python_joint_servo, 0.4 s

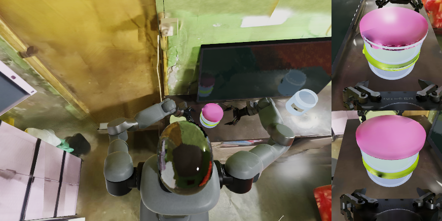R joints -17 40 -45 37 36 29 -74, 478 -371 55, 7 71 -70, 100 -9 0, 102. L joints 19 -73 48 -65 -31 21 34, 480 -178 56, 6 -72 -69, -100 -8 1, 102. Camera -121 40 1343, 46 1 -89, -2 -100 -2
right.servo_j([-0.295, 0.703, -0.790, 0.653, 0.625, 0.509, -1.296])
right.gripper.move(0.102)
left.servo_j([0.328, -1.275, 0.845, -1.137, -0.534, 0.374, 0.597])
left.gripper.move(0.102)

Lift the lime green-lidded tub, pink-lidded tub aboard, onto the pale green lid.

right.servo_j([-0.319, 0.742, -0.805, 0.688, 0.597, 0.476, -1.217])
left.servo_j([0.336, -1.390, 0.860, -0.996, -0.519, 0.332, 0.587])
